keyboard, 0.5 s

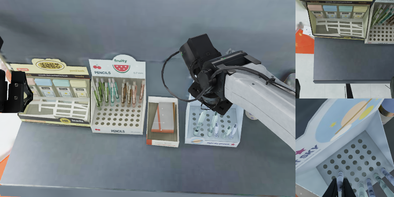R 173 555 379, 27 86 43, 76 8 -65, 8. L -272 382 265, 1 87 49, 100 -1 -1, 98. Camera 706, 0 83 56, 100 0 0

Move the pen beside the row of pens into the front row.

R> d7 r44 s11 i3 e1 j1 x8
